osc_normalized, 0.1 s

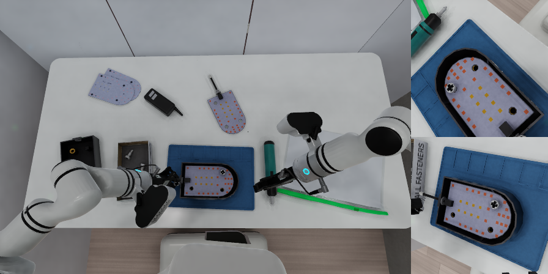R 232 -122 162, -18 46 -87, 24 -84 -49, 22. L 247 114 101, 14 -38 -91, -73 58 -36, 16. Camera 157 -2 852, 28 4 -96, 2 -100 -3

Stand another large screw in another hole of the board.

[0.000, 0.000, 0.000, 0.000, 0.000, 0.000, 0.30, -0.004, -0.061, 0.006, -0.083, 0.059, 0.059, 0.70]
